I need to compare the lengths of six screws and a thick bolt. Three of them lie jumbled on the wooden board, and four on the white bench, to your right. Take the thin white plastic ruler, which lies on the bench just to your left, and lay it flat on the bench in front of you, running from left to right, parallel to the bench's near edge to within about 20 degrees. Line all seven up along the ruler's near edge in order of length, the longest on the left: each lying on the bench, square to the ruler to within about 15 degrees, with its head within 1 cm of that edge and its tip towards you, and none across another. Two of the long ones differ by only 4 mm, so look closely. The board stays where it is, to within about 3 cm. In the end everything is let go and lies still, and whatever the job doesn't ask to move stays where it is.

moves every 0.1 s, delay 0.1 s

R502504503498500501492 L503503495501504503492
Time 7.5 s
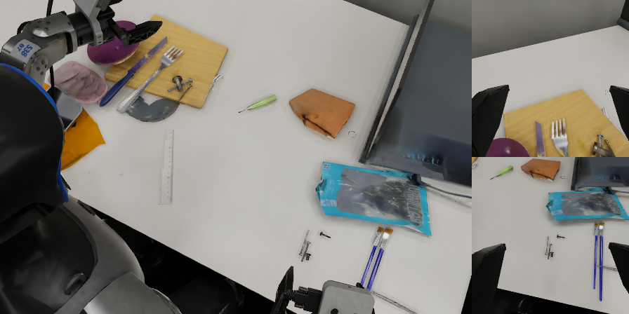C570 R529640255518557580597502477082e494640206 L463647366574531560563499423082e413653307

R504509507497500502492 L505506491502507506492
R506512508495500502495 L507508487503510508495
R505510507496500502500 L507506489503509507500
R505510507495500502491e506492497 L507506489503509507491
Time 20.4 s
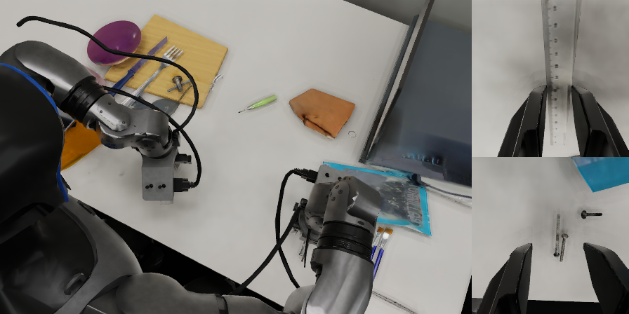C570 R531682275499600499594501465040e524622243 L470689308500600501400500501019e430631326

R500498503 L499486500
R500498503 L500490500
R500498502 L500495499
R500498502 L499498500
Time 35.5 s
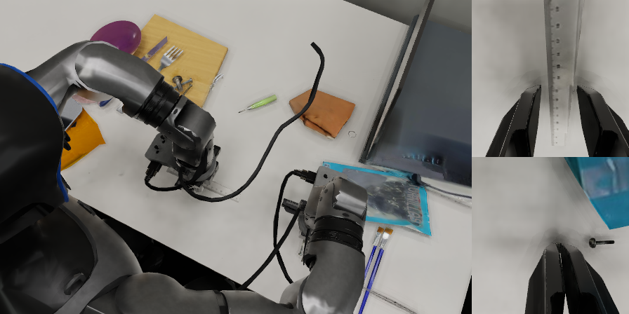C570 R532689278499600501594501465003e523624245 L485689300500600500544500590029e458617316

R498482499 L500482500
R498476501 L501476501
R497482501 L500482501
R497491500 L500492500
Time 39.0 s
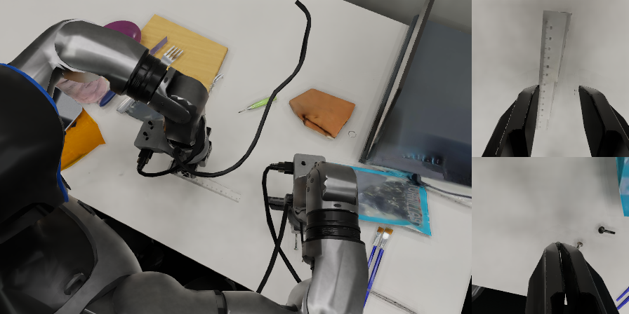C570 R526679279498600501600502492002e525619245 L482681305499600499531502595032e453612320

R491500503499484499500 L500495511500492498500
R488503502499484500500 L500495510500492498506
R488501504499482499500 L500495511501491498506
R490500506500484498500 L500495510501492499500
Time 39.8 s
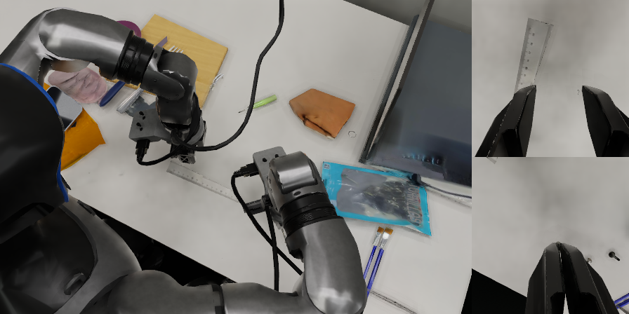C570 R518678282498600500595502531002e525615249 L481679311502600499512501599037e449610323

R488502502500481499500 L497500511500491499500
R491500504500484499500 L498500510500492499500
R490501505501483499500 L498500510501491499500
R488501506501480499500 L497500512501490499500
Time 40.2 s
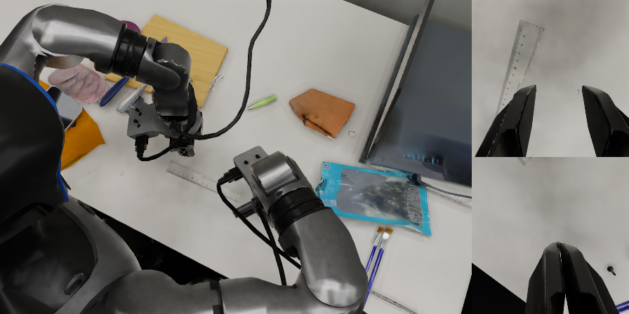C570 R514678282498600500588502548002e525613251 L480678314502600499503501600037e447610324

R491500505501484499500 L498500510500492499500
R490500504500483499500 L498500511500491499500
R489500505500481499500 L497500512500490499500
R491500505501484499500 L497500510500491499500
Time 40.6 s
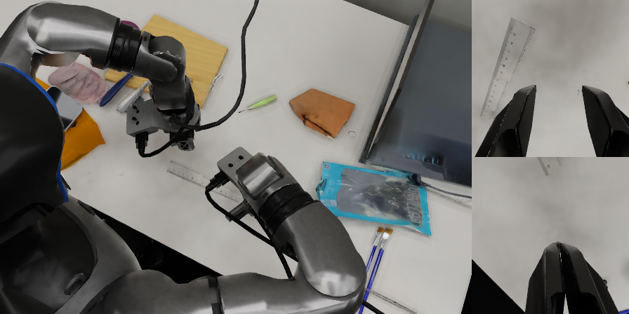C570 R510678283497600500577503564002e525612253 L480679318503600500493501600037e445610325

R491501505501484499500 L498500509501492499500
R489500506500482500500 L499500509501491499500
R490500506500483499500 L499500508501492499500
R489500506500483499500 L499500509501492499500
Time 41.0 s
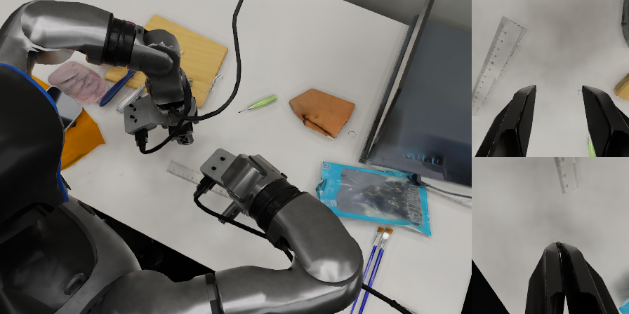C570 R506678284496600499563503577002e524611255 L479679320504600501484500599037e443610326

R488501505501481499500 L499500510501491499500
R490500506501483499500 L499500509500492499500
R489500505501482499500 L499500510500491499500
R487500506500480499500 L498500511501490498500
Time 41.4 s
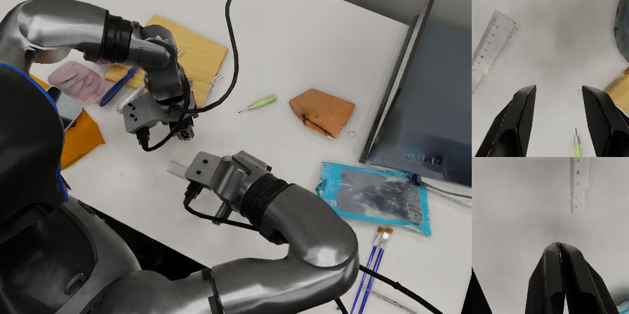C570 R502678285496600499548503588002e523610258 L478679322505600501475500597037e442611326

R490500505500484499500 L498499509501491499500
R490501505500483499500e497501507 L498499508501492499500
R489500505501481499500 L499500508500491499500
R490500506502483499500 L500500508501492499500
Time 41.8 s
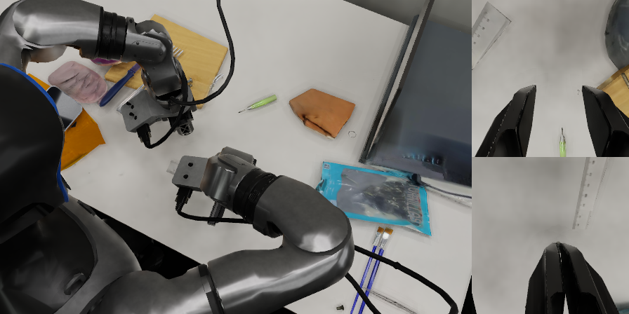C570 R498678287496600498530504595002e522609262 L478679325506600502466500594037e440611327

R489500505501482499500 L499500509501491499500
R487500506501480499500 L498499510501491499500
R490500505501483499500 L499499509501492499500
R490500504500483499500 L499499509501492499500
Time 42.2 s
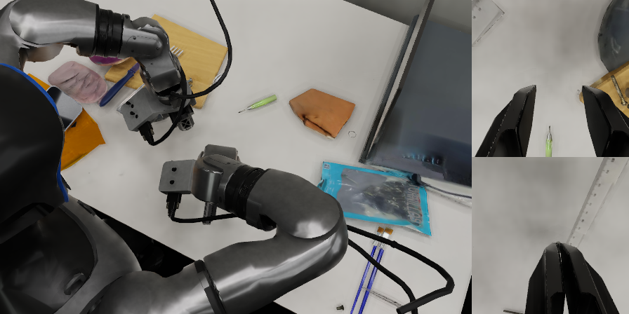C570 R494678288496600498510503599002e520609265 L477679328506600504458499591037e439611327

R489500504500480499500 L499499510501490499500
R490500504501483499500 L498499509500492499500
R491501504501483499500 L498500509501491499500
R489501505501480499500 L498500510501490499500
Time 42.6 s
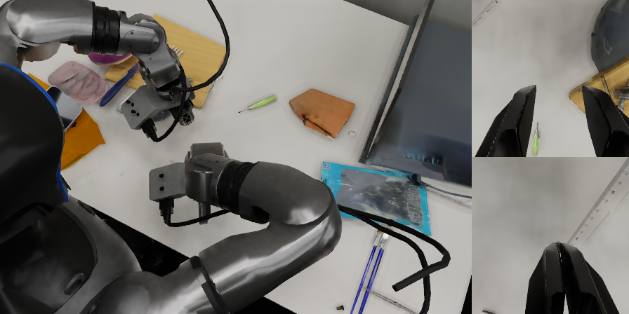C570 R490678289496600497491503600002e518608268 L477678330507600505450499587037e438611327

R491500504501483499500 L499499508501492499500
R492500504501483498500 L499499509500492499500
R490500505501481498500 L498499511501490499500
R492501505501484499500e495502506 L498499510501492499500
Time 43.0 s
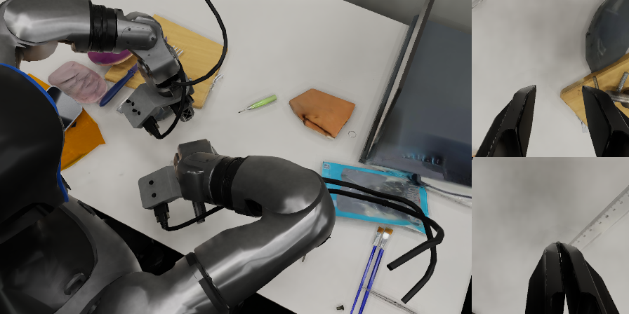C570 R487678289495600496474503597002e517607270 L477678332507600506444499583037e437611328

R492502505501483499500e495504506 L498499509501491499500
R490502505502481499500 L498499510501491499500
R491501505502484499500 L498499509501492499500
R493503504502485498500 L498499509501492499500
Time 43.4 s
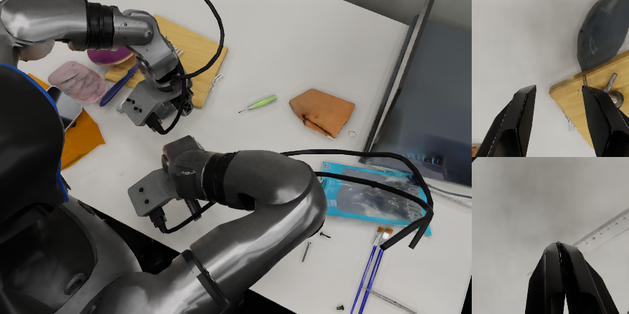C570 R482679290496600495452502588002e514608273 L476678334507599507436499576037e436611328

R493504504502484498500 L498499509501491499500
R492504505502483498500 L498499509501491499500
R493504504501484498500 L499499509501492499500
R494504504501485498500 L499499508501493499500
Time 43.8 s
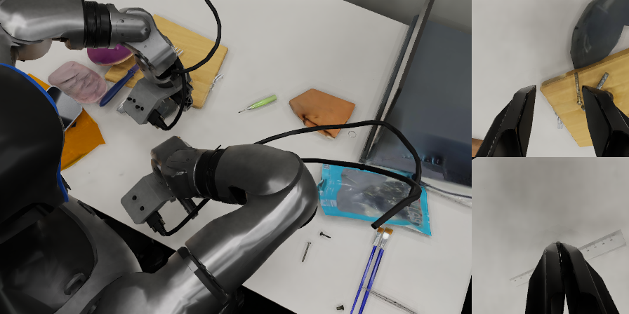C570 R479680291496600496438501578002e512608275 L476678337507599508429499571037e435611328

R494504503501486498500 L498499508501493499500
R495503503502488498500 L498499508501493499500
R496503503502489498500 L498499507501494499500
R496503503502489498500 L499499506500494499500
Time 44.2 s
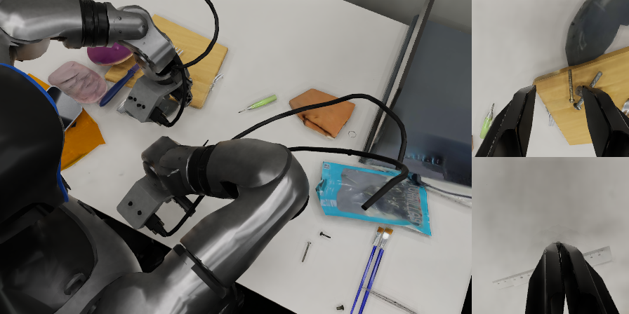C570 R476681291497600495428501569002e510608277 L475678338508599510425499566037e434612328

R496503503502489498500 L499498507501494499500
R497503503502490498500 L499499506501495500500
R498502503502491498500 L499499506501496500500
R498502504501492498500 L499499505500496499500
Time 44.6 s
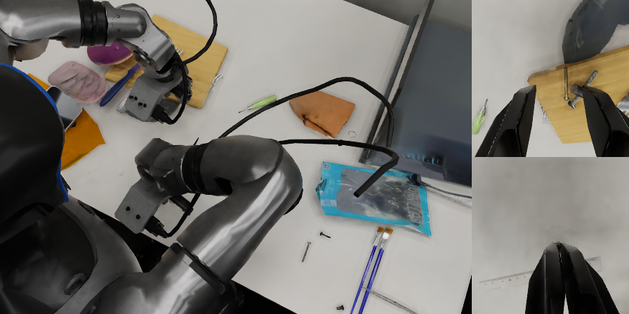C570 R474682291497600496421500562002e508609279 L475678340507599510422499563037e434612328

R498501503501493498500e498504501 L499499504500496499500
R499502503501494498500e499504501 L500499504500496499500
R498501503502494499500 L500499504501497500500
R498502504502494499500 L500499505501497500500
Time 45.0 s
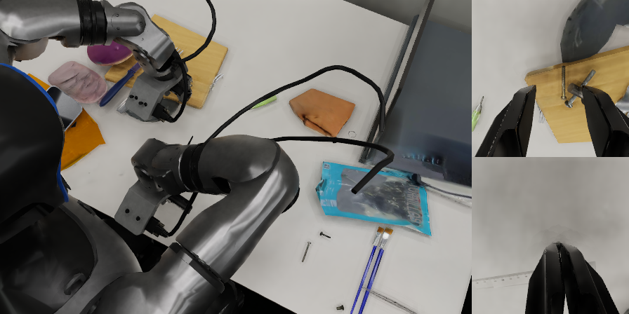C570 R473682291498600496417501556002e508610279 L475678340507599510420500560037e433612328

R497502503502493499500 L500499505501497499500
R497502502501493499500 L500499505501496499500
R497502502501493499500 L499499505500496499500
R498502502501493499500 L499498504500496499500
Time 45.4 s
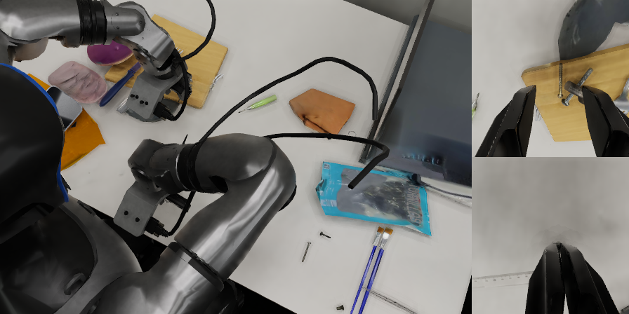C570 R472683291498600496414500550002e507610280 L475678341507599511418499558037e433612328

R498502503502493498500 L499498504500496499500
R498502503502493498500 L499498504501496500500
R499502503502495498500 L500499503
R501501503501496498500 L500499503
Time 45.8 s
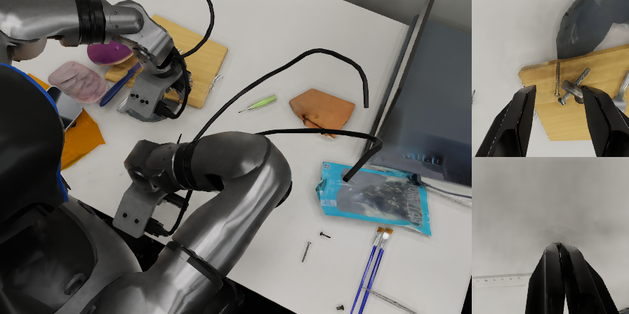C570 R470683291498600496411500545002e506610281 L474678342507599511416499555037e433612328

R502501503501498498500 L501499502
R502501503 L501499502
R501500503 L501499503
R501500503 L501499503
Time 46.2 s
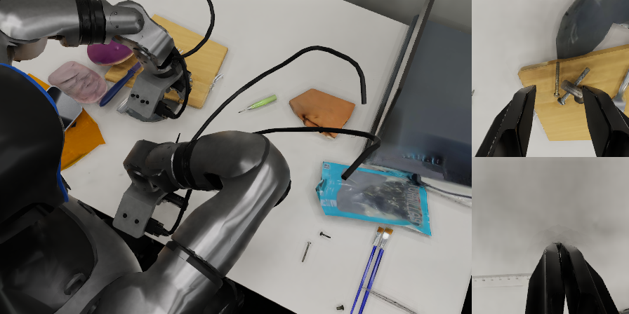C570 R470683291498600496410500544002e505610281 L474678342506599511416499555037e433612328

R501500502 L500499502
R501500502
R501500502
R502500503 L500499502
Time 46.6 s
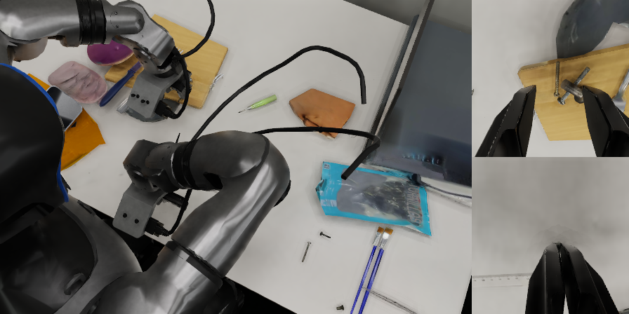C570 R470683291498600496410500544002e505610281 L474678342506599512416499555037e433612328

R502500503 L500499503
R502500503 L500499502
R501500503 L500499502
R502500503
R501501502
R501501502
R501501502
R501500502
R501500501
hold
R501502501501498499500
R502503502
R502504501502497499500
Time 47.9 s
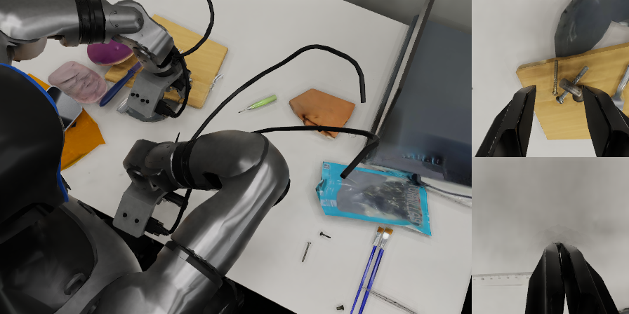C570 R470684291499600496410501544002e505610281 L474678343507599512416499554037e433612328

R501505500501497499500
R501505500501497499500
R500506500
R501506500501497500500
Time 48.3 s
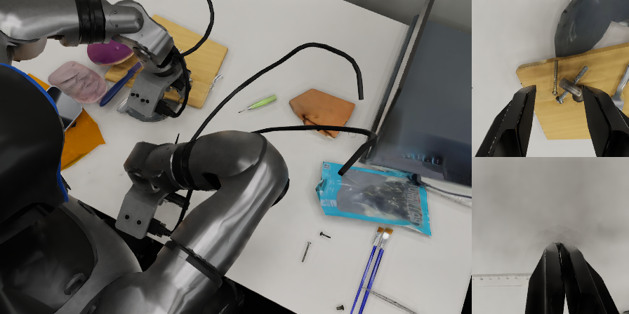C570 R471684291500600497409501542002e505611281 L474678343507599512416499554037e433612328

R500506500
R501505500
R501505500
R500505500
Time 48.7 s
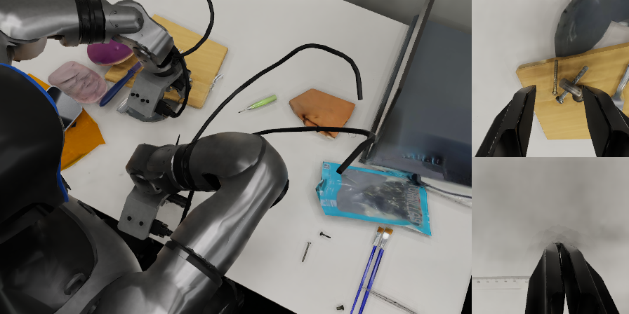C570 R471686292500600498408500540002e505612281 L474678343507599512416499554037e433612328

R500506500
R500506500
R500506500
R500505500
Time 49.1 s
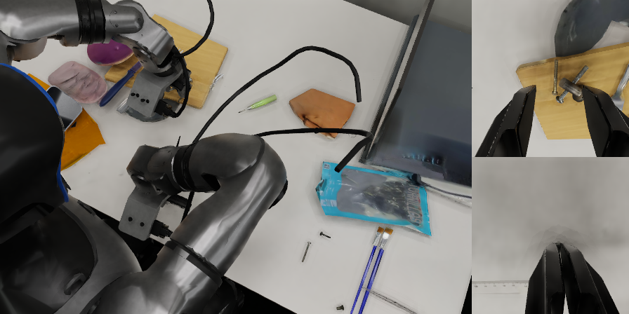C570 R471687292499600498408500540002e504613281 L474678343507599512416499554037e433612328

R500505500
R500505499
R500504499
R500504500
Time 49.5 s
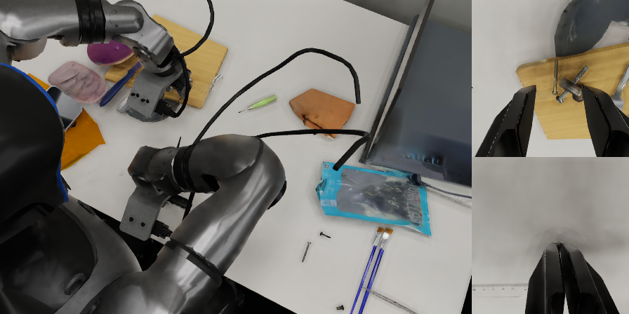C570 R471688292500600498408500540002e504613281 L474678343507599512416499554037e433612328

R500505500
R500505500
R500505500
R500500500500500500500
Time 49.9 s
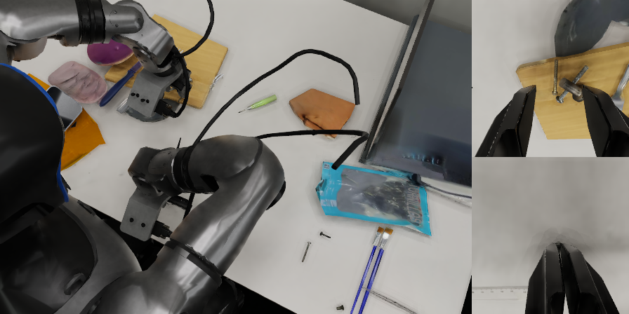C570 R471689292500600498408500540003e504614281 L474678343507599512416499554037e433612328

hold
hold
hold
hold
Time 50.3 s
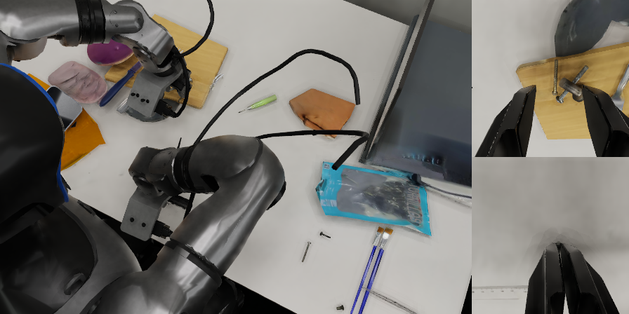C570 R471689292500600498408500540003e504614281 L474678343507599512416499554037e433612328

L500503499500500500494
L500506499499501500494
L500507499500501500488
L499509498500501500488
L498510498500501500488
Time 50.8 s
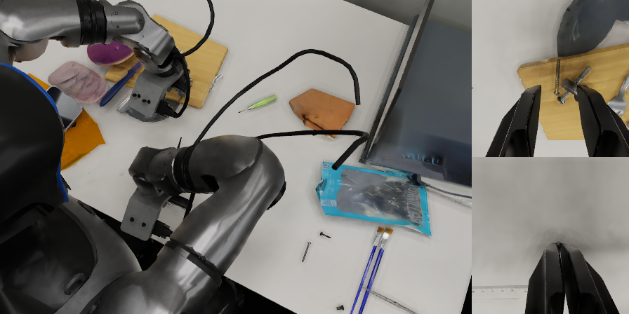C570 R471689292500600498408500540003e504614281 L475678343507599512416500554026e433612328

L499509498499501501489
L499509498499501501493
L498510498
L496510498
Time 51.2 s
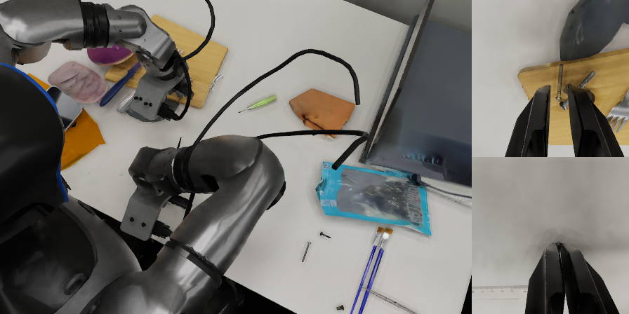C570 R471689292500600498408500540003e504614281 L475681342508599511416501554013e434614328

L498510499
L498511499
L498510499
L498508500
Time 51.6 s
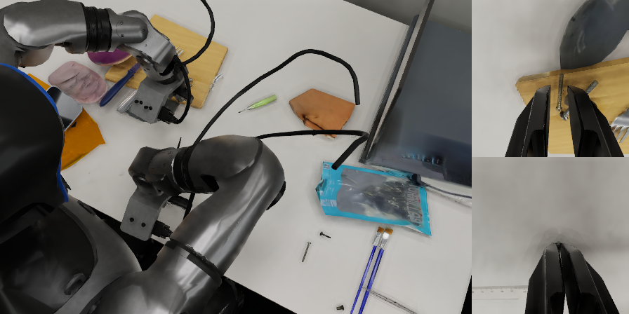C570 R471689292500600498408500540003e504614281 L475683342508599510416501554013e434615328

L498507499
L497508499
L497508499
L498508499
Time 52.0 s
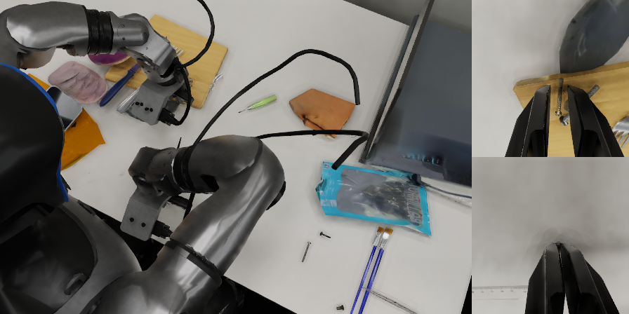C570 R471689292500600498408500540003e504614281 L475685342508599511416501554013e435616328

L498508499
L498508499
L497508499
L497507500
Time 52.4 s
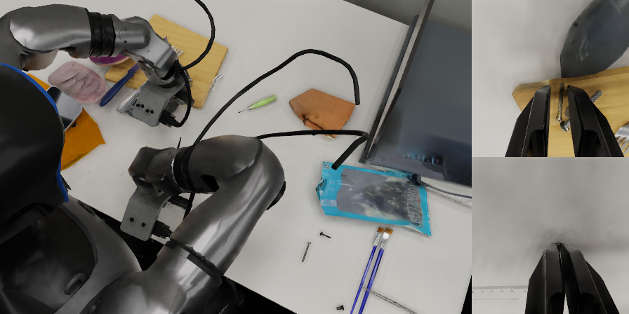C570 R471689292500600498408500540003e504614281 L475686342508599511416501554013e435617328

L500500500500500500500
hold
L499501499
L499501498
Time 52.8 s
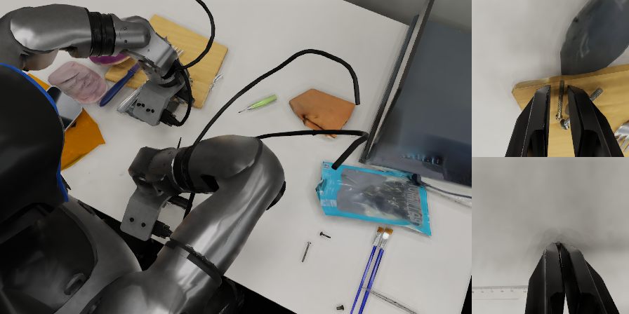C570 R471689292500600498408500540003e504614281 L475686342508599511416501554013e435617328

L499501499
L497501496
L496501493
L497502494
L499503495
R500499500500500500507 L499503497499501500495
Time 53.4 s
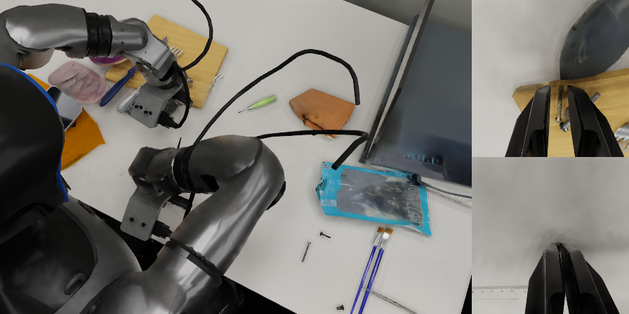C570 R471689292500600498408500540003e504614281 L474686341508599511416501554013e434617328

R500499500500500500507 L499503497499501501495
R500499500500500500505 L498503497499501501494
L498503498500501501495
L498503498
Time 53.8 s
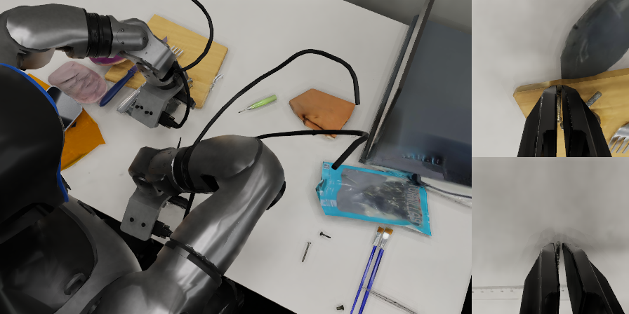C570 R471689292500600498408500540007e504614281 L475686341509599511416501554004e434617328

L498503498
L498503498
L498503498
R500495500 L498498498499500501504
R500491501 L498492498
R500483500 L498483497
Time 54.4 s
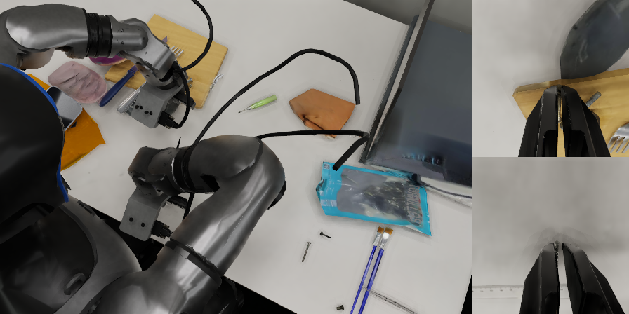C570 R471688292499600499408500540007e504613281 L474685341508599511415501553003e434616328

R500477499 L500477497
R500483499 L500485496
R499492498 L500495496
R499499498 L499500497
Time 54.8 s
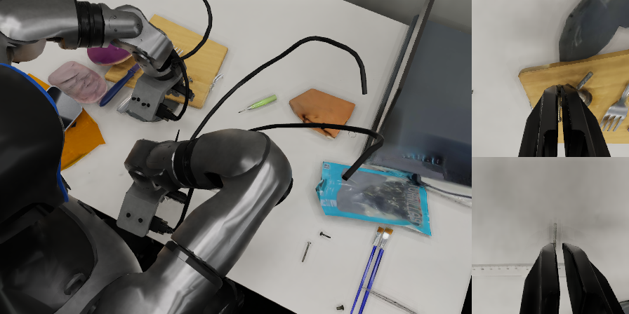C570 R471682293500600499408500540007e506609281 L475679342508599512415501553003e432613329

L499501498
L499501498
L499501498
L499501498
L500501498
hold
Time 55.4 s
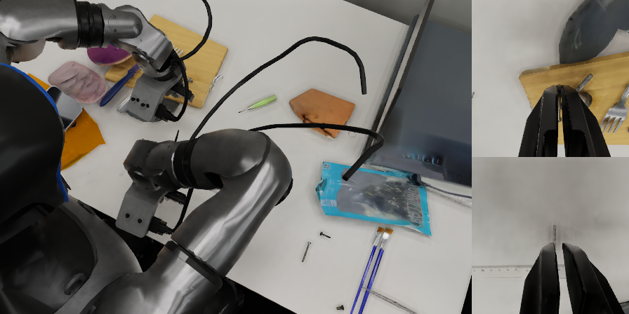C570 R471682292499600499408500540007e506609281 L474679341508599511415501553003e432613329

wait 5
R506498500499503500505 L499500496
R511497501499506500505 L500500494
R515496501498508500500 L500500492
R515496500498508500500 L501500492
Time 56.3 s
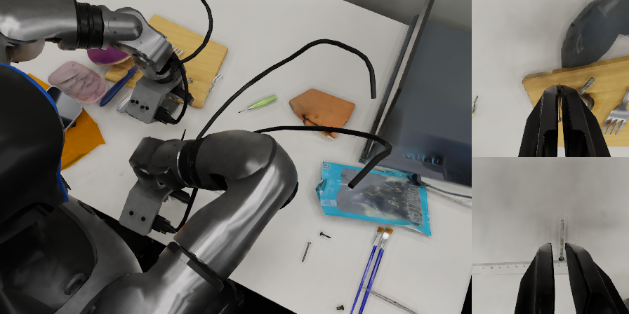C570 R473682292499600498410500543011e507608280 L474679340508599510416501554003e432613329

R515496500497508501500 L501500492
R511497500498506500500 L501500494
R511498500498506501500 L500500495500499501500
R514498500499507501500 L500500494
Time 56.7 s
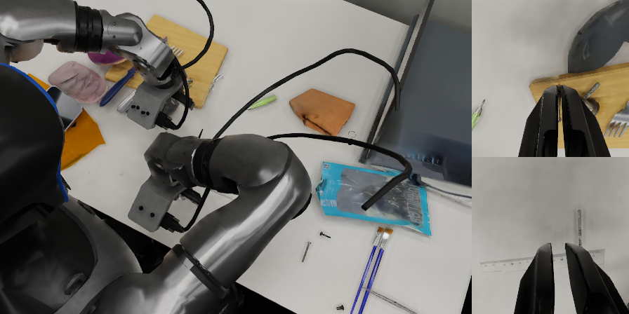C570 R478680292498600495414501552011e511606277 L475679337508599511416501554003e432613329

R517498500498509501500 L501500492
R517498499498509501500 L502500491
R515499499497509501500 L502500492
R516500499498509501507 L502500491
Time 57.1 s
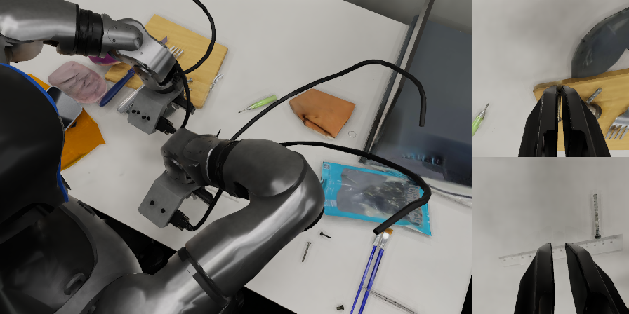C570 R484679292497600493420502560011e514605273 L475679335507599511416500554003e432613329

R516501498497509501507 L501500491
R518501497497510502505 L502500490500499501500
R517501497497510502500e510504487 L502501490
R514501497498509502500e509505488 L501501492
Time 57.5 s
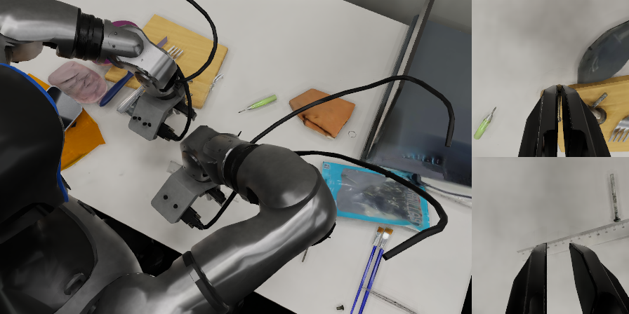C570 R489678292495600491426502567017e516604270 L475679332506599511416499554003e432613329

R513501498499509502500 L501500492
R515500499499509501500 L501500491
R516501498498510502500 L501500490501499500500
R516502497498510502500 L502501489
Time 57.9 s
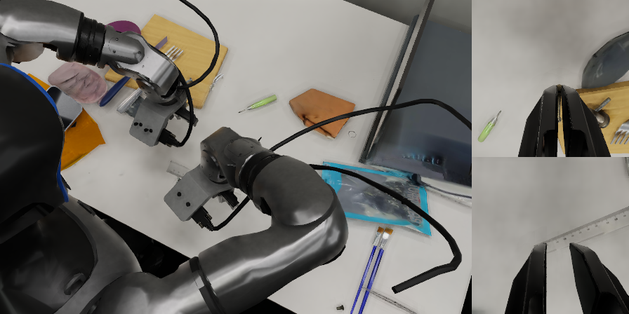C570 R494678291492599491434502575018e519605266 L476679330505599511415499553003e432613329

R513502497498509502500 L501501491
R514502496498509502507 L501501491
R515502496498510502507 L501500490
R517502495498511502500 L501500489500499500500
